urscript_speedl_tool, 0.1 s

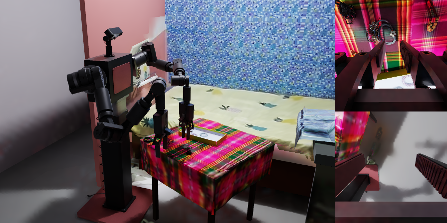R -29 710 1335, 2 100 0, -35 0 -94, 86. L 113 787 1700, 0 100 0, -66 0 75, 29. Camera 847, 0 34 94, 100 0 0

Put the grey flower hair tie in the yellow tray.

speedl(in_tool([0.000, 0.000, 0.000, 0.00, 0.00, 0.00]), a=5) # right
rq_move(0) # right
speedl(in_tool([0.029, 0.000, 0.022, 0.01, -0.01, -0.33]), a=5) # left
rq_move(166) # left
